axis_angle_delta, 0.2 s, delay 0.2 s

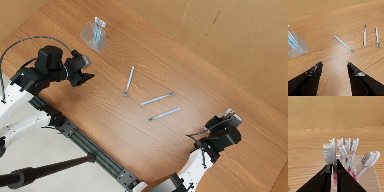R 480 -367 143, 83 -4 -56, -5 -100 -1, 5. L 266 222 219, 67 -25 -70, -35 -94 0, 53. Camera 170 -147 946, 21 15 -97, 62 -79 1

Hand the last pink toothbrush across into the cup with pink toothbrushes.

right position: -0.8 -0.1 -1.6; rotation: 0.01 0.80 -0.60 1.8; gripper: 0.0
left position: 0.0 0.0 -0.1; rotation: 0.23 0.92 0.30 0.3; gripper: 5.4
